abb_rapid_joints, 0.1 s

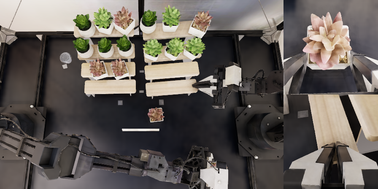R joints -63 2 71 115 52 -163, 168 -209 67, 11 86 -49, 99 -14 -1, 0. L joints -12 61 -44 9 25 -13, -135 -259 31, -8 -74 -66, -99 11 1, 50. Camera -4 -4 713, 21 0 -98, 0 -100 0
T_ROB_R: MoveAbsJ [-62.8,2.5,71.2,115.4,51.8,-162.6], vmax, fine, tool0;
T_ROB_R: g_MoveTo 0.0;
T_ROB_L: MoveAbsJ [-12.2,60.9,-43.9,9.4,25.1,-12.8], vmax, fine, tool0;
T_ROB_L: g_MoveTo 50.4;

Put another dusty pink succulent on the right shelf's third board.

T_ROB_R: MoveAbsJ [-62.7,2.8,71.2,114.8,50.9,-162.4], vmax, fine, tool0;
T_ROB_L: MoveAbsJ [-11.7,55.5,-41.7,11.9,27.3,-15.8], vmax, fine, tool0;
T_ROB_L: g_MoveTo 29.4;
